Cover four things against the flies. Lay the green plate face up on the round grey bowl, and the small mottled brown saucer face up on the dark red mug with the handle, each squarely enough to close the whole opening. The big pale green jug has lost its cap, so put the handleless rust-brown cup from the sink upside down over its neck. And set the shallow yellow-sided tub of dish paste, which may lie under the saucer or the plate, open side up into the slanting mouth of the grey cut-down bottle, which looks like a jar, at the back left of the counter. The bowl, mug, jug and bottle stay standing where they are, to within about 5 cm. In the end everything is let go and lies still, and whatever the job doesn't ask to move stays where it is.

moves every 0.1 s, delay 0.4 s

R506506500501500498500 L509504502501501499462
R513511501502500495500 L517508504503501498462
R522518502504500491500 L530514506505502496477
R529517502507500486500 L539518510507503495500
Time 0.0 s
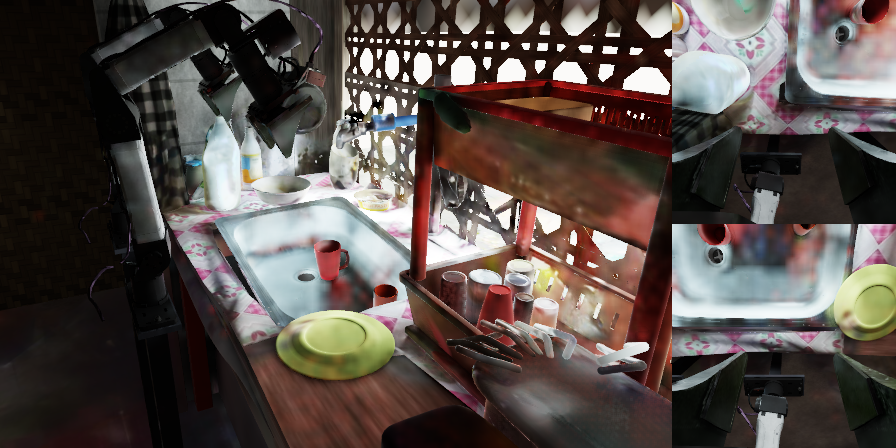C521 R468559506546586521545498411087 L423558599545586524547500412087

R530510502508499483500 L540516510507503494500
R534507505509498481500 L543514512508503492500
R538506508509497480500 L545512512509504491500
R540509508509497480500 L549513513510504491500
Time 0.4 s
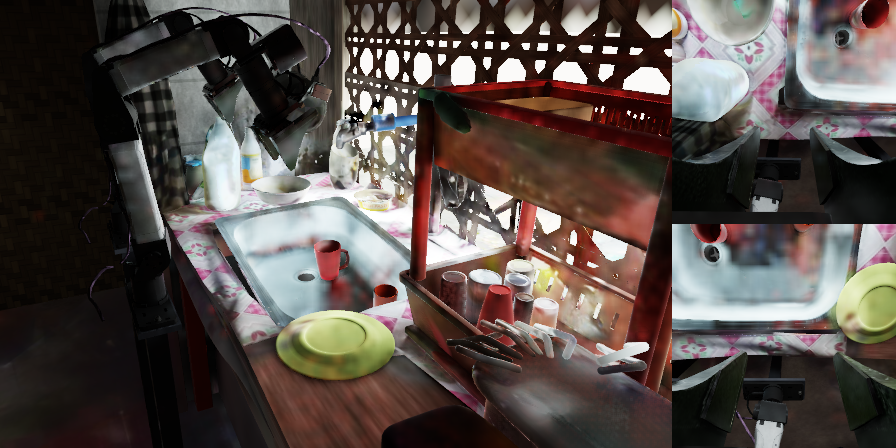C521 R471566506545587520544498410087 L427562600546585525547501412050

R532501507508497483500 L539509510509503493500
R533500507508497481500 L539510511509503493500
R535500507508497480500 L540510511509503492500
R537507506509497480500 L545513513510503491500
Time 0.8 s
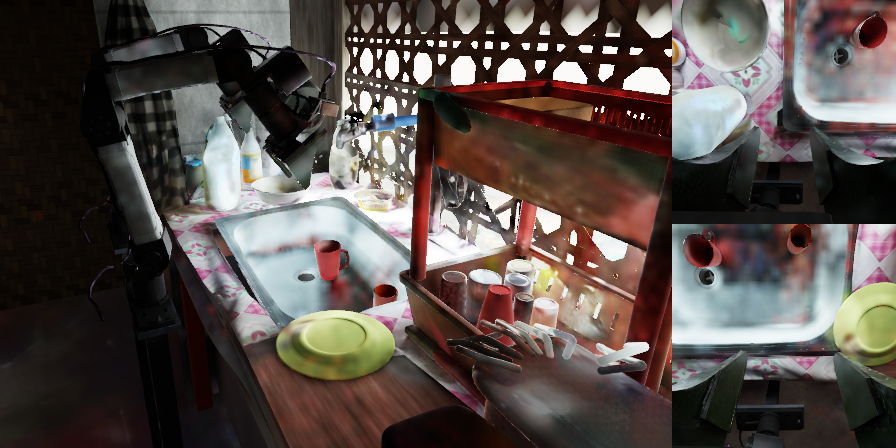C521 R478575506554581524542499409087 L438568602550582527544503410050

R530500506507497483500 L536510510508503493500
R531496506507497482500 L538510510509503493500
R533496507507497481500 L541509511509503492500
R534504506508498482500 L547513511510503491500
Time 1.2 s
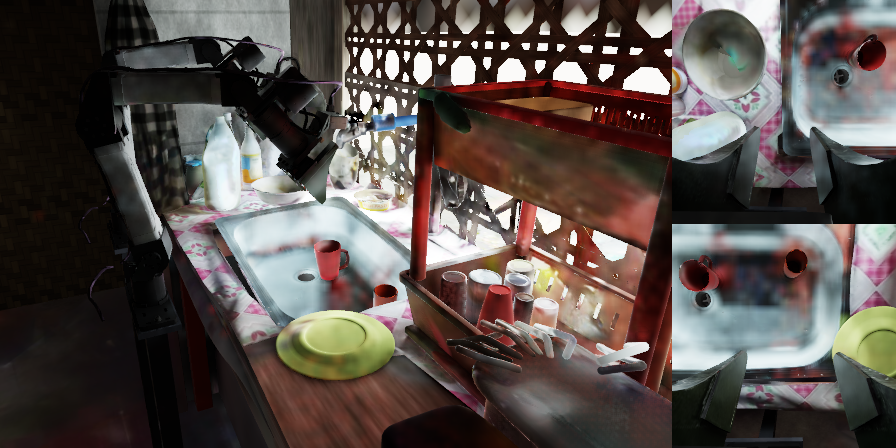C521 R486583506562574528542499409087 L448573605555577531541507409050

R527500505507498485500 L536511509508502493500
R525496506506498486500 L537510509508503493500
R524494506506498487500 L540508510509503492500
R522499506506498489500 L547511511510503491500
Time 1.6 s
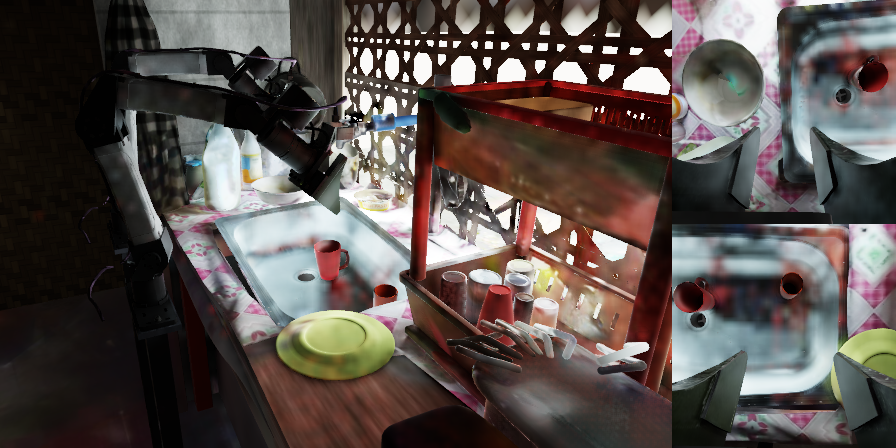C521 R493588507569565531542499409087 L459578607560573533539510408050

R518500504505498492500 L537510509508502493500
R513496504504498494500 L537509509508503492500
R509492504504498495500 L540507510509503491500
R507492504504498495500 L546511511510503491500
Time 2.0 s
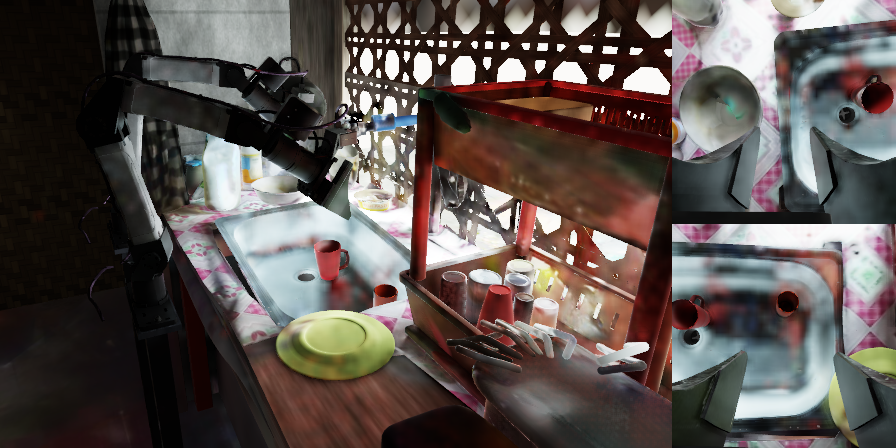C521 R497590507574558533542498409087 L467582609564569535537513408050

R506494503503498496500 L536510509508502493500
R505495503503499497500 L538507508508502492500
R504496503503499497500 L543499509509503489500
R504496503503499497500 L550501510510503488500
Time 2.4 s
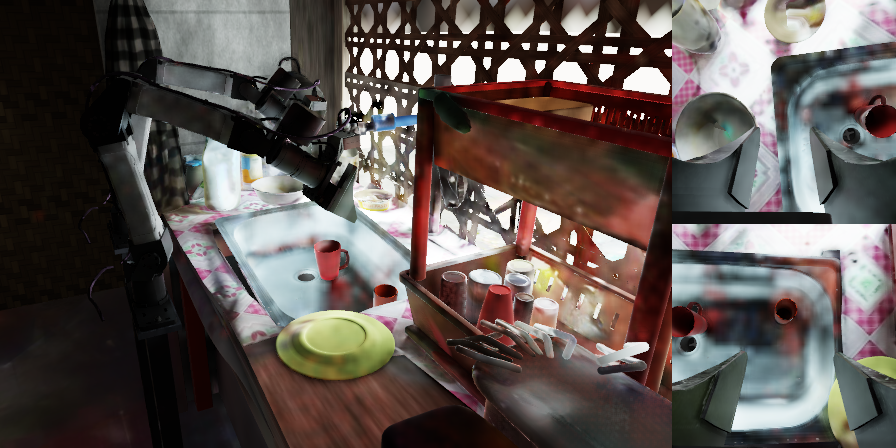C521 R500591508576555534542498409087 L479589612568563537534517408050

R504496503503499497500 L541498508508502490500
R504496503503499498500 L542496508509502489500
R504495503503499498500 L545492509509503488500
R503496502503499498500 L553494511510503486500
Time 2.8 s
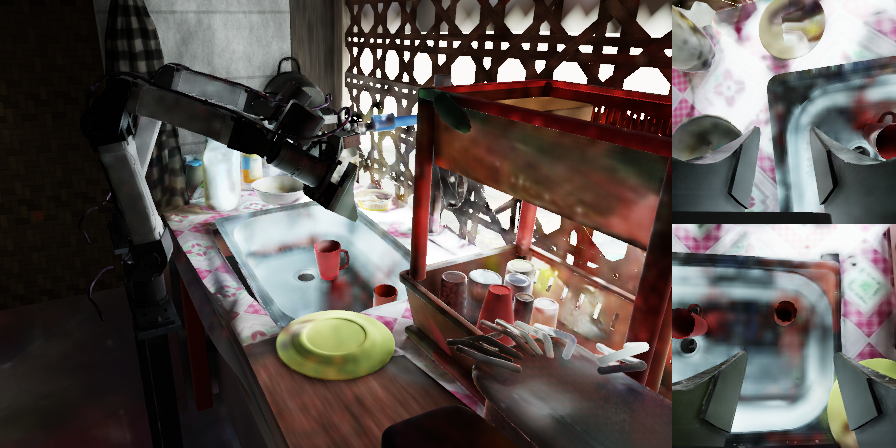C521 R501591508577554535542497409087 L487597614571560538532521408050

R503497502503499498500 L541495508508502489500
R503497502503499498500 L540498508508503490500
R503497502 L543497508509503489500
R502497502 L551497510510503487500
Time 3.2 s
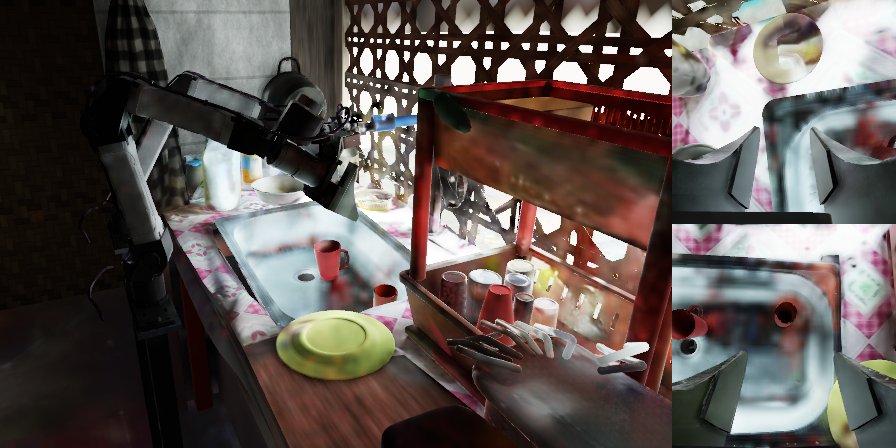C521 R501591508577553535543497410087 L498602616574554539530525408050

R502497502 L538496507508502490500
R502497502 L536501507507502491500
R502497502 L535500508507502491500
R502497502 L539500508507502490500
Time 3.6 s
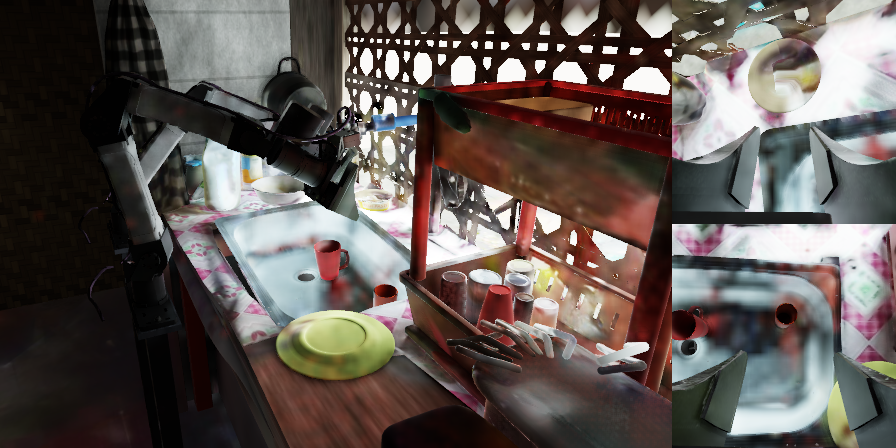C521 R501591508577553535543498410087 L508607619578548539529529409050

R502498501 L528500506505502492500
L522502506504501493500
L519499505504501493500
L521497506503501493500
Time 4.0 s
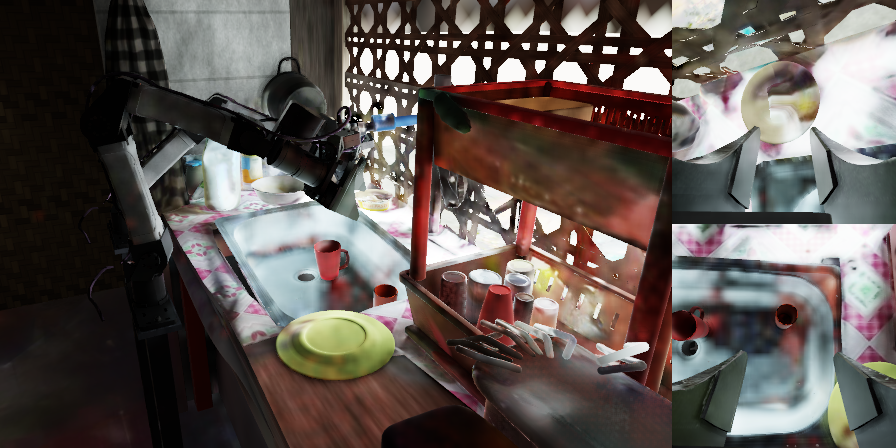C521 R501591508577552536543498410087 L516611620581544540528532409050

L519499505503501494500
L517498504503501494500
L513496503502501495500
L513496503502501495500
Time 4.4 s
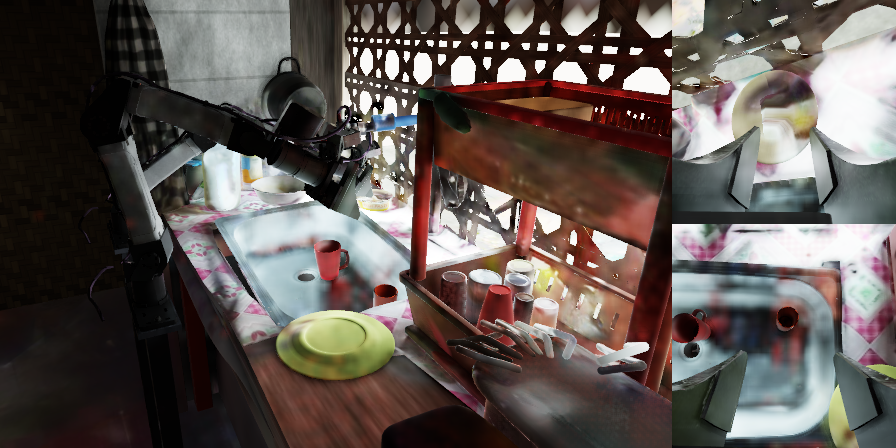C521 R502590508578551537543499410087 L522617622582541540527534410050

L513496503502501495500
L513500503502501495500
L512502503502501496500
L511500503501501496500
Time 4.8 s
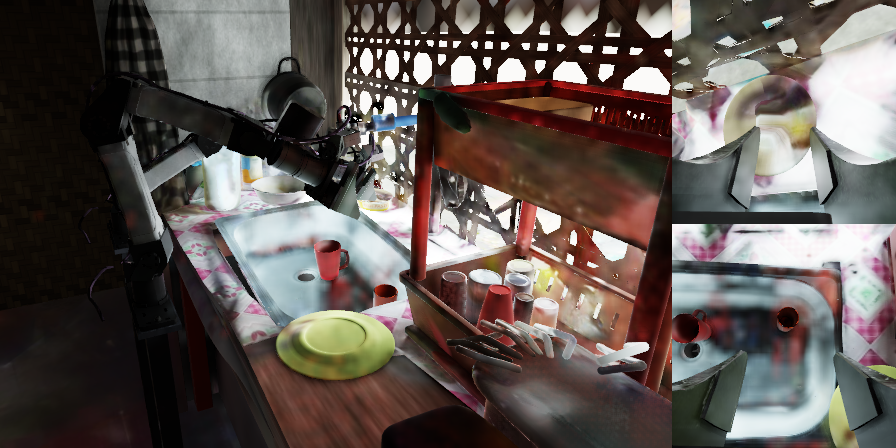C521 R502590508578551537543499410087 L524619622583540540527534410050

L509500502501500496500
L508500502501500497500
L507500502501501497500
L507500502501501497500
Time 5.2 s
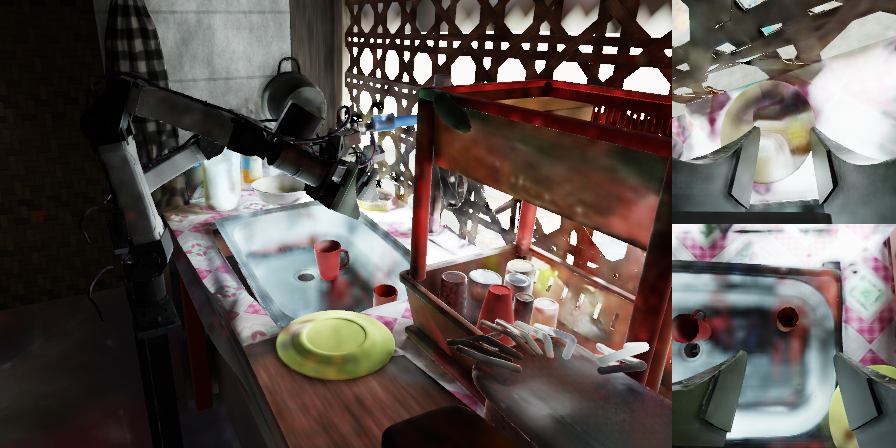C521 R502590508578551537543499410087 L526619622583538540528535410050

L506500502
L506500502
L506500502
L506500502
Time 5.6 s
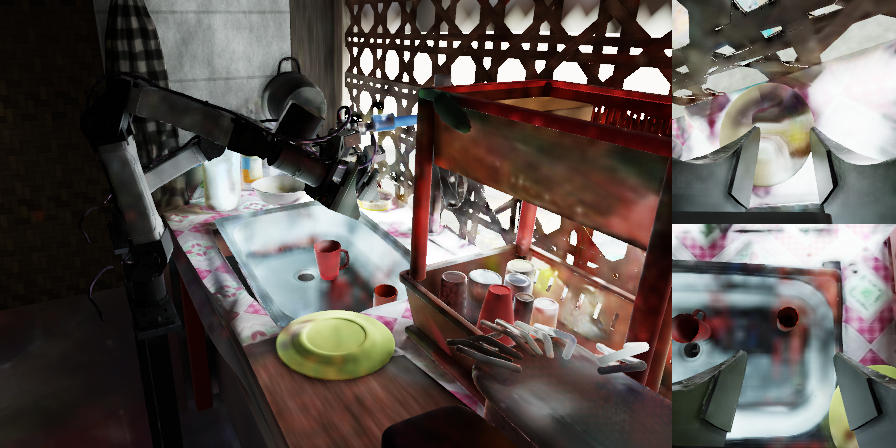C521 R502590508578551537543499410087 L527619623584537540528535410050

L506500502
L506500501
L504500501
L502499501
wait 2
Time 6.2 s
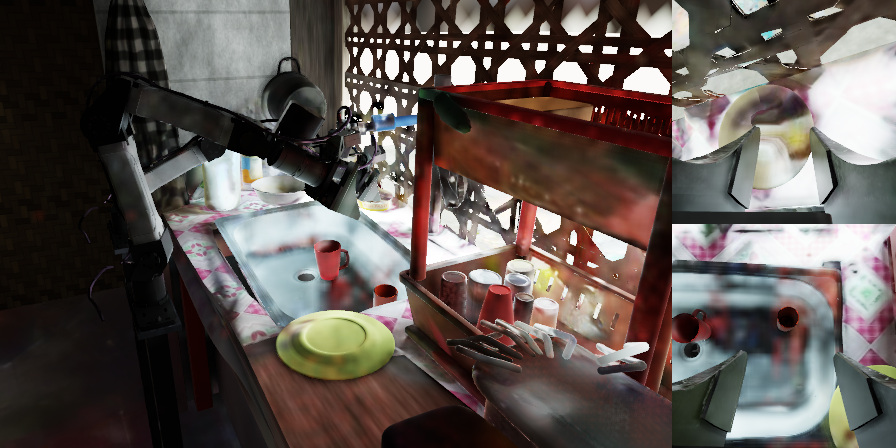C521 R502590508578551537543499410087 L528619623584536540528535411050

L502496501500500499500
L503491501500500498500
L504483501501500496500
L504476502501500494500
L505468502501500492500
